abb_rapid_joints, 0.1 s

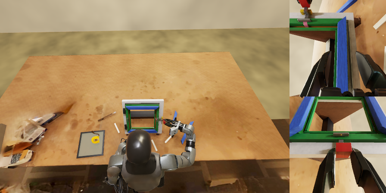R joints -22 -46 -15 12 11 -55 71, 277 -161 162, 43 87 -26, 49 1 87, 22. L joints 9 12 -12 -43 53 -18 -51, 203 1 82, 58 -73 -36, -51 1 -86, 42. Camera -81 -14 1034, 55 0 -84, 0 -100 0
T_ROB_R: MoveAbsJ [-22.2,-46.0,-15.0,12.2,11.2,-55.0,71.1], vmax, fine, tool0;
T_ROB_R: g_MoveTo 22.0;
T_ROB_L: MoveAbsJ [9.1,12.3,-11.7,-43.5,53.1,-17.7,-51.0], vmax, fine, tool0;
T_ROB_L: g_MoveTo 41.7;

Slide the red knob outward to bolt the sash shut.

T_ROB_R: MoveAbsJ [-21.3,-46.1,-15.6,11.7,10.6,-54.5,70.1], vmax, fine, tool0;
T_ROB_R: g_MoveTo 45.0;
T_ROB_L: MoveAbsJ [7.5,12.2,-11.5,-41.9,52.9,-17.3,-51.1], vmax, fine, tool0;
T_ROB_L: g_MoveTo 40.2;
